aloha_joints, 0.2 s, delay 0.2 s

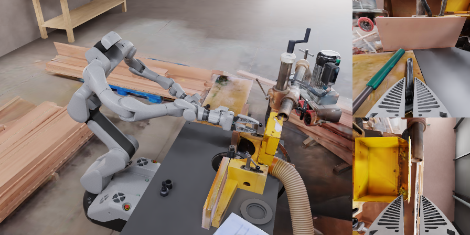R joints 23 -35 -88 -83 -4 -43 -6, 888 -127 362, 99 9 -10, 10 2 99, 40. L joints 76 42 -3 -108 -40 19 1, 550 343 20, 86 -13 -50, -15 -99 0, 19. Camera 955 -1459 1288, -29 77 -56, 94 35 0
[1.325, 0.733, -0.044, -1.883, -0.700, 0.336, 0.025, 0.16, 0.409, -0.617, -1.539, -1.456, -0.077, -0.752, -0.113, 0.34]

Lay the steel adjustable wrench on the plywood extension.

[1.323, 0.732, -0.041, -1.879, -0.697, 0.332, 0.023, 0.00, 0.392, -0.601, -1.533, -1.426, -0.072, -0.735, -0.126, 0.33]
